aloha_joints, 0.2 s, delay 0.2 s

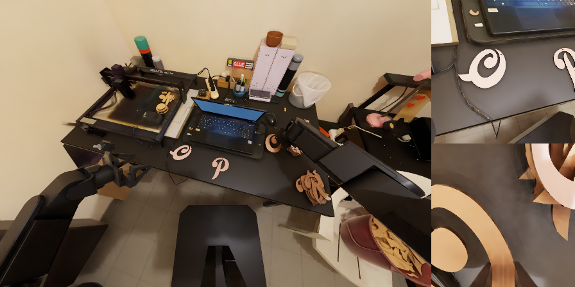R joints -30 31 42 -69 -63 -57 68, 544 -322 53, -1 2 -100, -62 -79 -1, 16. L joints -26 -35 18 108 53 -34 -44, 395 304 202, 62 -53 -59, -50 -84 22, 99. Torso joints 13. Base. Camera 217 27 644, 50 -1 -86, 0 -100 1
[-0.455, -0.608, 0.308, 1.889, 0.929, -0.587, -0.775, 0.99, -0.523, 0.540, 0.740, -1.204, -1.095, -0.999, 1.195, 0.16, 0.013, 0.000, 0.000, 0.000]

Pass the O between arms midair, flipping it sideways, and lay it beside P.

[-0.455, -0.608, 0.308, 1.889, 0.929, -0.587, -0.775, 0.99, -0.530, 0.547, 0.749, -1.220, -1.089, -1.008, 1.200, 0.10, 0.013, 0.000, 0.000, 0.000]
